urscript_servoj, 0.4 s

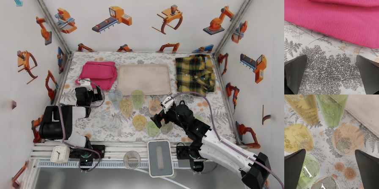R joints 47 42 24 -5 -3 -1, 191 -93 146, 59 71 -39, 76 -65 -1, 95. L joints 2 90 23 39 -2 -2, 369 329 29, 88 8 -47, 11 -99 3, 95. Camera -137 -6 946, 48 0 -88, 1 -100 0
servoj([0.8161, 0.7319, 0.4216, -0.0863, -0.0603, -0.0137]) # right
rq_move(0) # right
servoj([0.0389, 1.5660, 0.3959, 0.6849, -0.0389, -0.0266]) # left
rq_move(0) # left

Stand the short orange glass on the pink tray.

servoj([1.0271, 0.8089, 0.4205, 0.0224, -0.0311, -0.0078]) # right
